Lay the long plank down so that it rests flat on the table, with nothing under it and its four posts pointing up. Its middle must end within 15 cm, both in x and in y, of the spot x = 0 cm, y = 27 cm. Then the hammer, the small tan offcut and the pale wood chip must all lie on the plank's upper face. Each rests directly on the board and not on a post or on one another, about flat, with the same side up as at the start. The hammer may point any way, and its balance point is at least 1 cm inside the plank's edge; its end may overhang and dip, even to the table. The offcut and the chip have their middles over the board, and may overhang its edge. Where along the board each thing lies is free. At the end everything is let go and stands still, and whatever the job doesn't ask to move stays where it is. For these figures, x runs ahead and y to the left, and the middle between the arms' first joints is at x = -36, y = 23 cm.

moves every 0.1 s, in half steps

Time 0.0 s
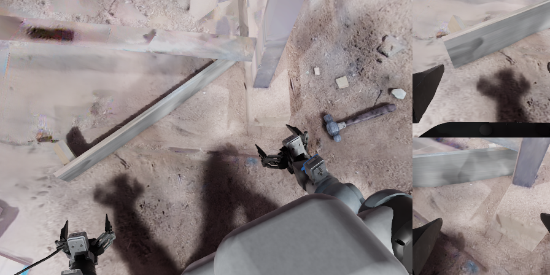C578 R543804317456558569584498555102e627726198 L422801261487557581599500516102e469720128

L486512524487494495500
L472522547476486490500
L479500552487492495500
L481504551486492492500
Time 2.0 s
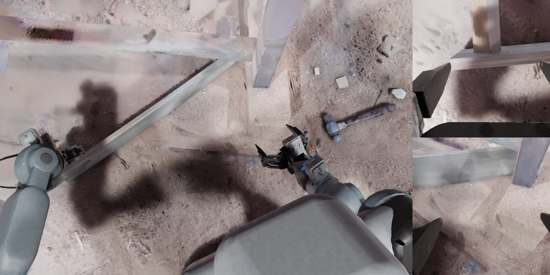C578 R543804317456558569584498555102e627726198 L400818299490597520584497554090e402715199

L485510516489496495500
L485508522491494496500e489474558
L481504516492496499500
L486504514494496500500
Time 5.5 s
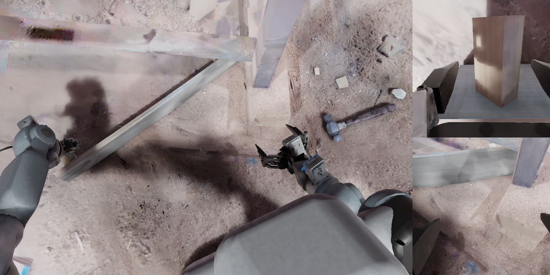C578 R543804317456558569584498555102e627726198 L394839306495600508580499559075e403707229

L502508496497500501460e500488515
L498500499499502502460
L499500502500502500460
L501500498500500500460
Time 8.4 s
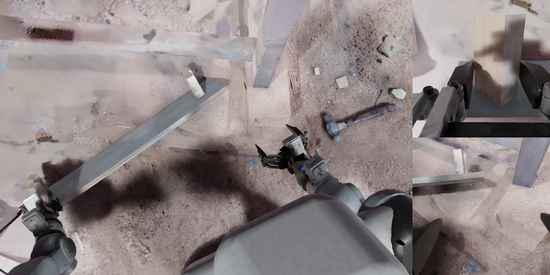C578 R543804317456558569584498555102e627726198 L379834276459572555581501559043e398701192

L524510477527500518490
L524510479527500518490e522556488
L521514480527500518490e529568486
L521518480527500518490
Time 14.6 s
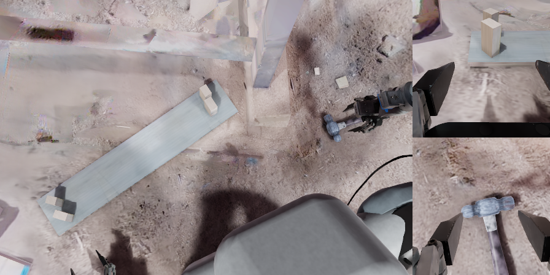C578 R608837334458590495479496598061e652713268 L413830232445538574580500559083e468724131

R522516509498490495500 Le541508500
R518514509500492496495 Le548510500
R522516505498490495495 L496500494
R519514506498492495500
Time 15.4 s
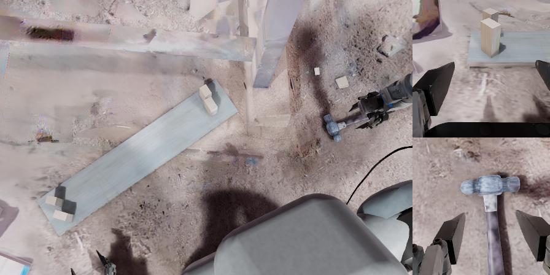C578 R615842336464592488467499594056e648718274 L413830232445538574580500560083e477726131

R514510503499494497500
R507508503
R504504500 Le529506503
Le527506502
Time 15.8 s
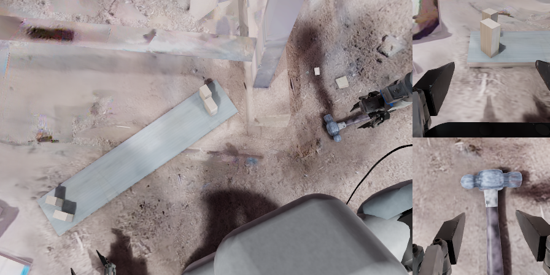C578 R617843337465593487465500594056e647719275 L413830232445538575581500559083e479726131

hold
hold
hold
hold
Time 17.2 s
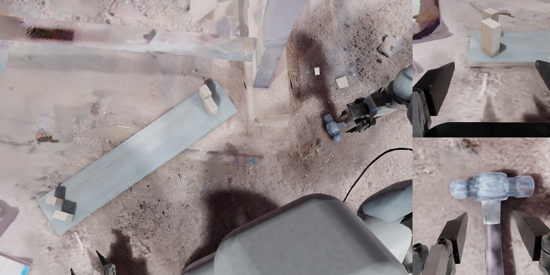C578 R611857336465593487465500594051e639729276 L413830232445538574580500559083e480727131

R492520499
R498510506
R495510502
R495506502499502502460
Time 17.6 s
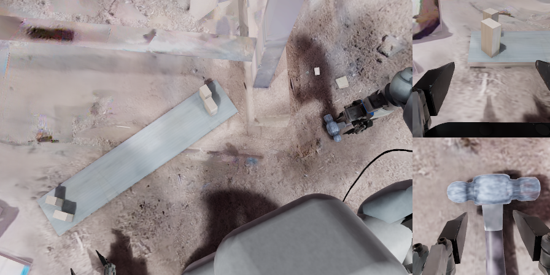C578 R610859335465593487465500594051e638731277 L413830232445538574580500559083e480727131

R498502504500502500460
R498500504500500500460
R497500501500500500478
R497500501500500500479
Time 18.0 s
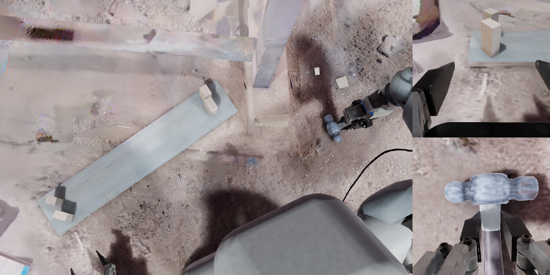C578 R610860336465593487465500594022e637731277 L413830232445538574580500559083e480727131

R497498501500500500479
R499488502
R499476502
R498448504
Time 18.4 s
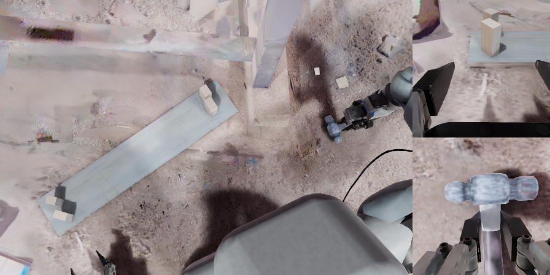C578 R610857335466593487466501594022e639730276 L413830232445538574580500559083e480727131

R497428507
R495450507
R493480506
R494496500
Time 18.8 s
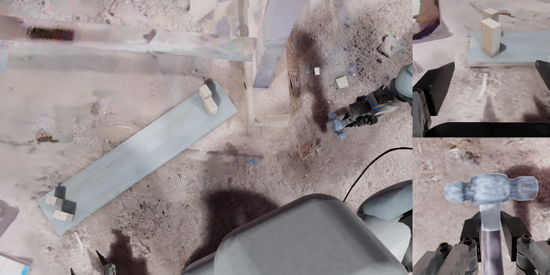C578 R610850335466593487465500594022e644724274 L413830232445538574580500559083e480727131

R497498503
R496496505
R498496506
R498496504
R498498504
R498498504
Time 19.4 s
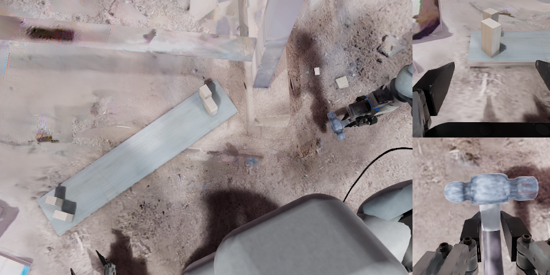C578 R610849335465593487465500594022e644724274 L413830232445538574580500559083e480727131

hold
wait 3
R470472477
R442446452500502500490
R421434435499500502490
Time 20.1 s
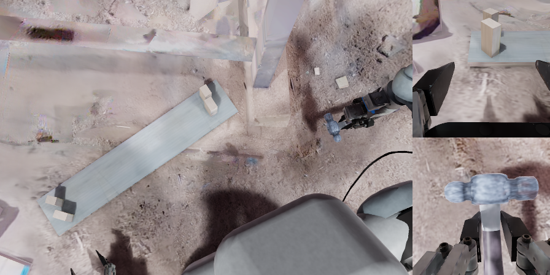C578 R606844333466593488468500595022e648719272 L413830232445538574580500559083e480727131

R414434430
R416434431499500502490
R417432434
R418432432499500502490
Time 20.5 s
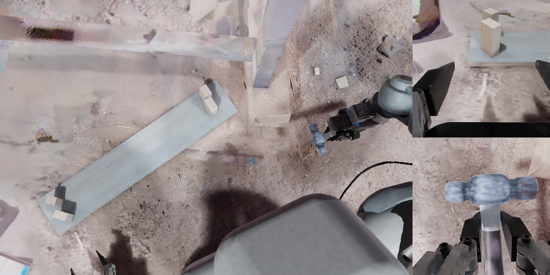C578 R588829319465593489470500595022e655706267 L413830232445538574580500559083e480727131

R418432432
R416434431499500502490
R414436435
R417452449499500502490
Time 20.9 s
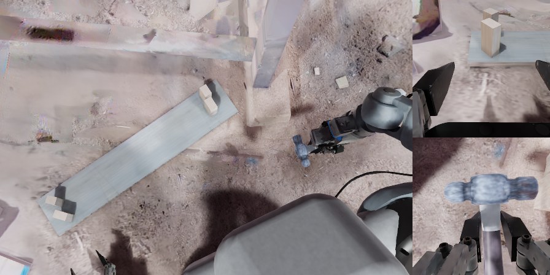C578 R573817307465593489471500596022e658700266 L413830232445538574580500559083e480727131

R424468463
R428476471501502503490
R452484480
R449494488
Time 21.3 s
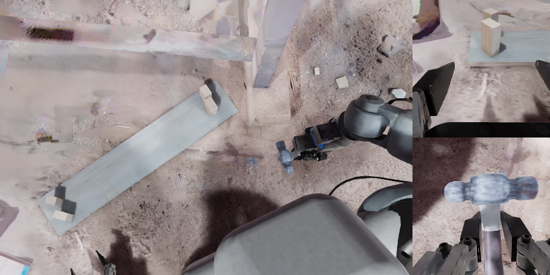C578 R561813303464593490472500596022e656705266 L413830232445538574580500559083e480727131

R438504494
R418502490499502502490
R447500493
R448508500
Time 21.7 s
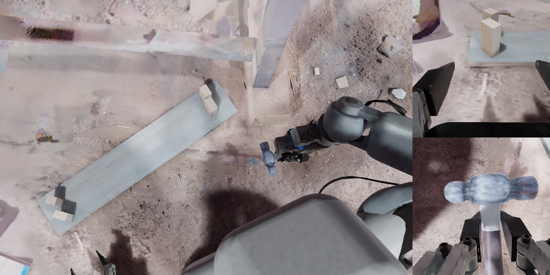C578 R549814302464593490474500596022e651716267 L413830232445538574580500559083e480727131

R441520508
R425522508499502502490
R454516507
R454518507
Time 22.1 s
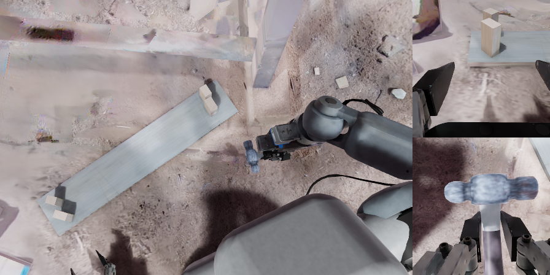C578 R538817304464593491474500597022e643727270 L413830232445538574580500559083e480727131

R446526510
R429526510500502500490e438568505
R456518508e457548495
R453518505
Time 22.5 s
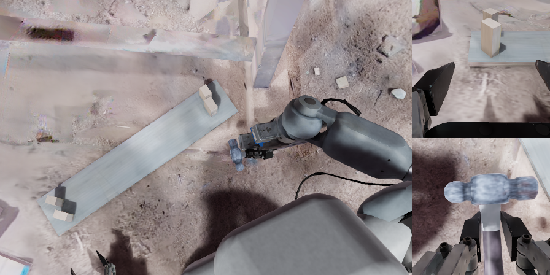C578 R527821306464593491475500597022e633738271 L413830232445538574580500559083e480727131

R443524512500502500490
R428526512
R457518506
R458520507500502500490e450538490
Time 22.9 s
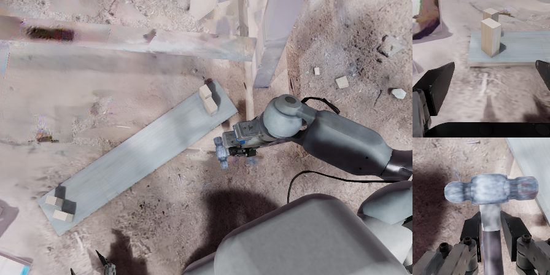C578 R517826308464593492476499597022e624745274 L413830232445538574580500559083e480727131

R444526510e434548488
R425526508497504501490
R456518508
R458520509
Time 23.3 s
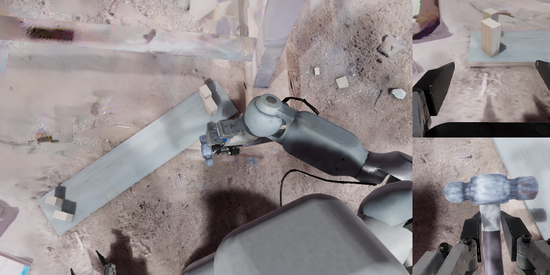C578 R506830310464593492478500597022e612752273 L413830232445538574580500559083e480727131

R444526510e431534489
R426526511500502500490e415538485
R453516505
R458518509
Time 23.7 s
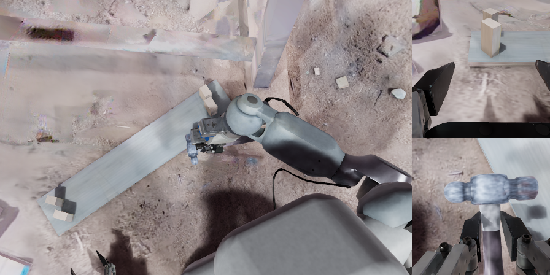C578 R495834312464593492479500598022e599757272 L413830232445538574580500559083e480727131

R445526512e432520492
R425526508500502500490e418522490
R452518502
R458520509
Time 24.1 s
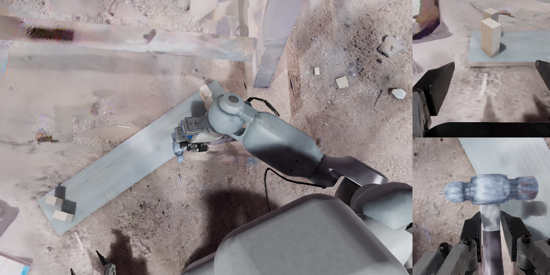C578 R485838314464593493480500598022e587760272 L413830232445538574580500559083e480727131

R445524512500502500490
R427524509
R455518505
R462526504
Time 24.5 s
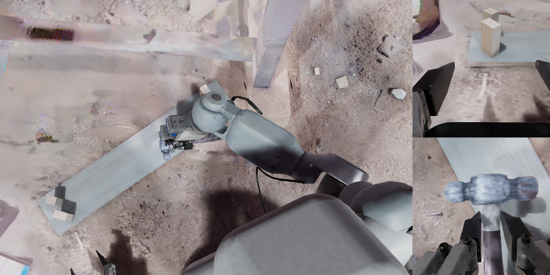C578 R474842317463593493481500598022e577760273 L413830232445538574580500559083e480727131

R457534506501502498490
R452532502
R465526501
R480528501
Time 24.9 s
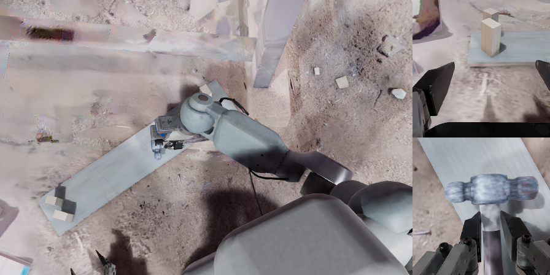C578 R467847318463593494482499598022e569759274 L413830232445538574580500559083e480727131

R486526497
R491524496
R491518496
R490514498e496494516
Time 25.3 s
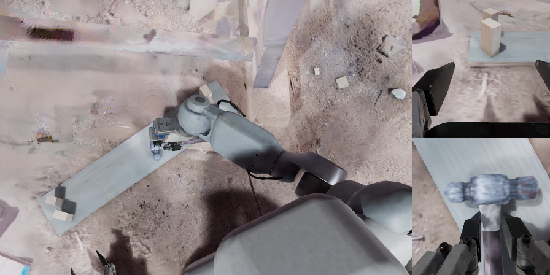C578 R466852318464593494482499598022e566759274 L413830232445538574580500559083e480727131

R489512495e499494519
R494514500
R496516498
R493510495
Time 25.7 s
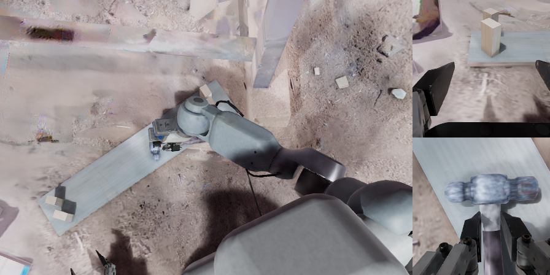C578 R465856318464593494482500598022e565758277 L413830232445538574580500559083e480727131

R491502494499500502523
R493498497499500502523e501498509
R494498498500500500519e501496509
R503502499501498498506
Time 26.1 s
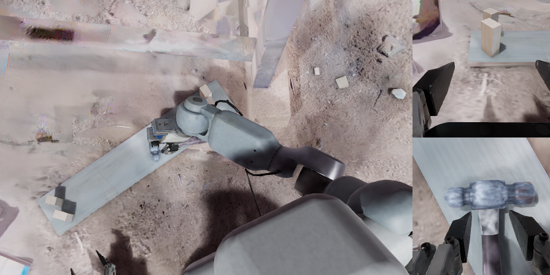C578 R463855318463593494482500598042e565758278 L413830232445538574580500559083e480727131

R502504496
R502504496
R502504496
hold
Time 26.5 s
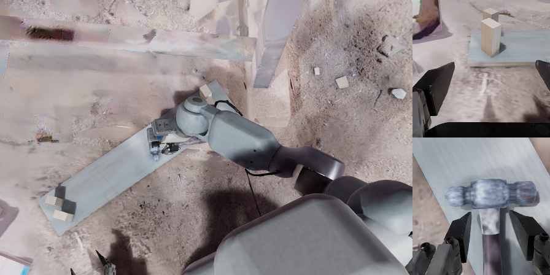C578 R464855318463593493481500598043e565758278 L413830232445538574580500559083e480727131

hold
hold
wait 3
R520462499500502500500
R538426496500504500500
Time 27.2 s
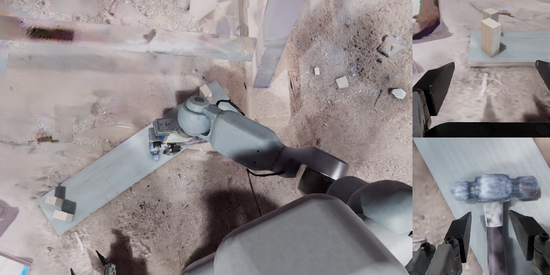C578 R467851317464593493483501599043e569758277 L413830232445538574580500559083e480727131

R551430497503504503500
R555454492502504505500
R565470488500506504500
R544478492
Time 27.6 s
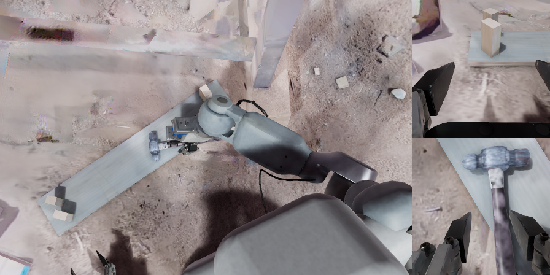C578 R479843316462593495486500599043e585759274 L413830232445538574580500559083e480727131

R542476493500502504500
R553472491500504504500
R570474492499506502500
R542480491e535502462
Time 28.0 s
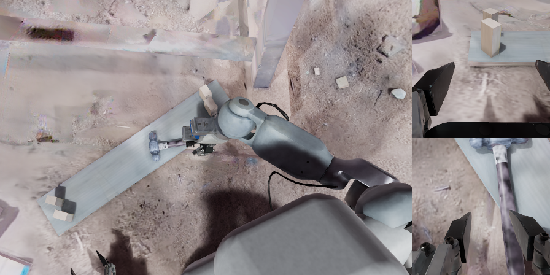C578 R490839314461592496489500599043e596759269 L413830232445538574580500559083e480727131

R541478495501504503505e532502459
R553474491500506504505
R570474492501506503500
R547480495
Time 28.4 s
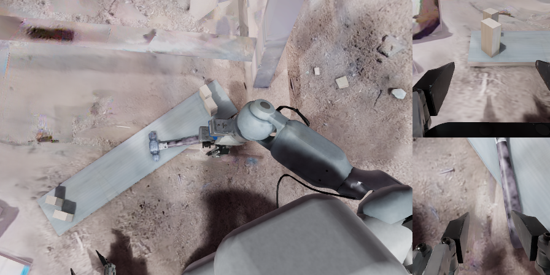C578 R501835313460591498493500600047e604758262 L413830232445538574580500559083e480727131

R543478494501504503500e524498451
R555474492500504504500e527498438
R568472491498506504500
R546480497
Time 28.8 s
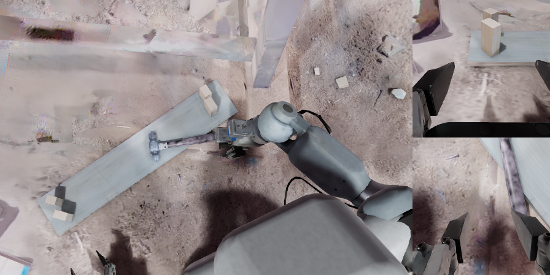C578 R511831312458591498496500600047e610756253 L413830232445538574580500559083e480727131

R545480497501504503500e518494456
R556474490501506503500e520490439
R572474493501508503500
R546480497
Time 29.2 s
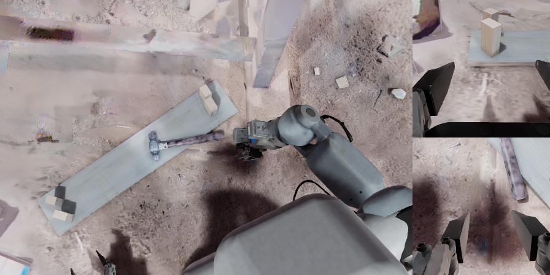C578 R523827310456590500500500600047e616753243 L413830232445538574580500559083e480727131

R548482498500504500500
R557476493499506502500e520484452
R573474495501506503500e523478443
R547482495
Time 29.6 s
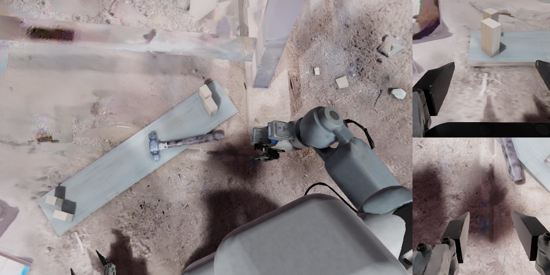C578 R534823309455589501503500600047e621750235 L413830232445538574580500559083e480727131

R550482503502508501505
R561480505501512503505
R574480509502512501500
R550486505500508500500
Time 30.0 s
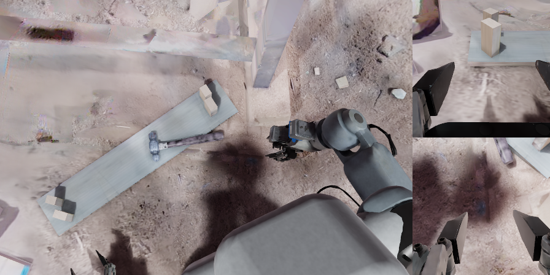C578 R545820310454589505510500599051e625746229 L413830232445538574580500559083e480727131

R549488513500512500500
R559486520502516501500
R572488525502520501500
R548490515502512501500
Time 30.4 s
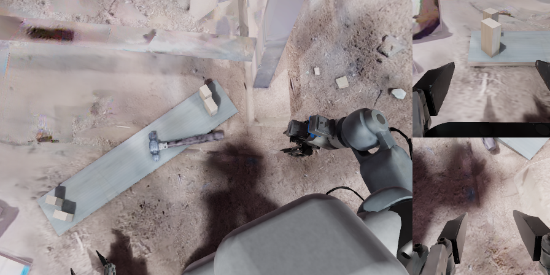C578 R556817314454588510521499598051e627743224 L413830232445538574580500559083e480727131

R547496521502516501500
R556496532502522501500
R570498539500526500500
R544498524500516500500
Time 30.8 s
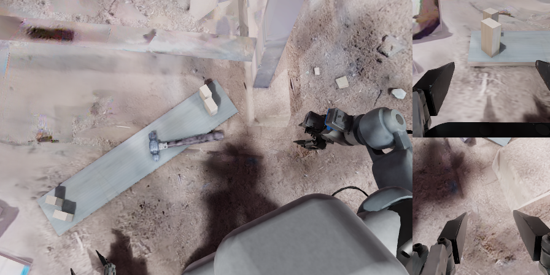C578 R566816320455588517534499594051e626743221 L413830232445538574580500559083e480727131

R541502526500518500500
R548502535500524500500
R558502543502526501500
R555504544502526501505
